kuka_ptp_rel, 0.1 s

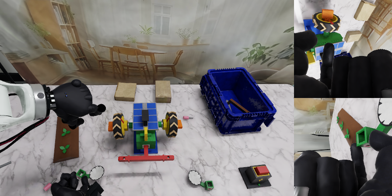R joints -65 -89 -2 -79 -145 -4 29, 315 226 65, 73 -12 -67, -31 -94 -17, 21, tips -14 -142 195, -3 -164 188, -30 -137 94, -13 -136 82, 2 -128 80. L joints 31 -12 -21 -121 44 -21 -11, 413 167 279, 3 -1 -100, 75 -67 2, 21, tips -30 152 184, -20 170 179, -29 139 86, -18 136 76, 1 130 70. Camera 86 -10 715, 68 0 -73, -1 -100 0

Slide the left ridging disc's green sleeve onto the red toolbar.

R: PTP_REL {A1 -1.07, A2 1.20, A3 1.32, A4 -1.64, A5 0.74, A6 2.49, A7 0.26}
R: GRIP(12.8)
L: GRIP(24.9)
